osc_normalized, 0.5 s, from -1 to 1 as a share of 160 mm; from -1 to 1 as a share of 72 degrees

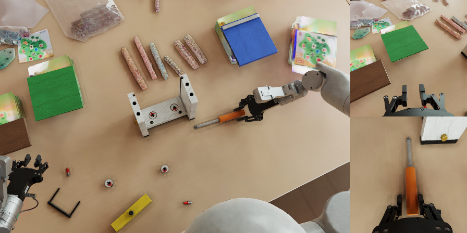R 379 -252 19, 5 79 -61, 100 -1 6, 28. L 396 382 195, 77 -31 -56, -38 -92 0, 22. Camera 130 64 1126, 27 -9 -96, -32 -95 0

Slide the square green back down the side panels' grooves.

[-0.016, -0.136, 0.095, 0.000, 0.000, 0.000, 0.18, 0.000, 0.000, 0.000, 0.000, 0.000, 0.000, 0.38]
